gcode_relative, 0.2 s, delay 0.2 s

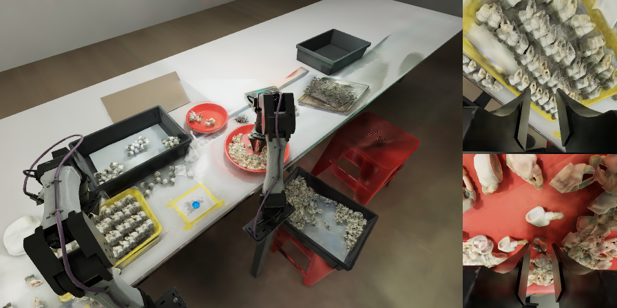R 273 -452 19, 0 1 -100, -88 -47 0, 27. L 332 235 138, 17 31 -94, 74 -67 -9, 33. Camera -211 120 837, 50 -42 -76, -65 -76 0

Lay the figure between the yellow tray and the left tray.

T1 G91 G1 X0.0 Y0.0 Z0.0 A0.0 B0.0 C0.0 S26.5
T2 G91 G1 X4.8 Y-15.8 Z-4.8 A-0.8 B-0.1 C3.0 S32.6
